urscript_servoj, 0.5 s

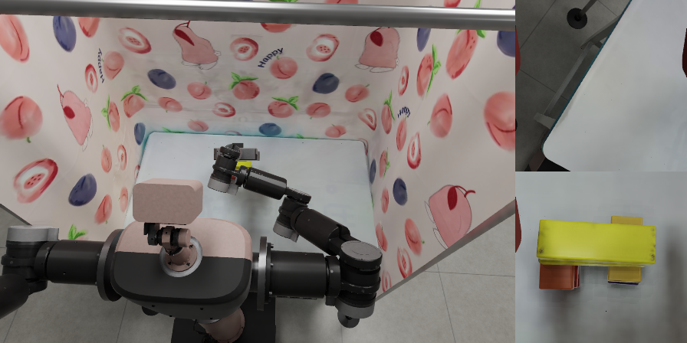R joints -43 123 -160 64 3 -99 -109, 551 -61 119, 55 1 -84, 2 -100 0, 106. L joints 65 -103 -25 -112 -16 -79 -149, 262 479 362, 58 -5 -82, 46 -80 38, 106. Camera -209 -175 1231, 53 3 -85, 6 -100 0
servoj([-0.7444, 2.1457, -2.7890, 1.1239, 0.0540, -1.7343, -1.9026]) # right
rq_move(0) # right
servoj([1.1320, -1.8053, -0.4308, -1.9519, -0.2833, -1.3841, -2.6068]) # left
rq_move(0) # left

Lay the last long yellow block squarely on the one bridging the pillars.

servoj([-0.7055, 2.0304, -2.7027, 1.4676, 0.0924, -1.9891, -1.9670]) # right
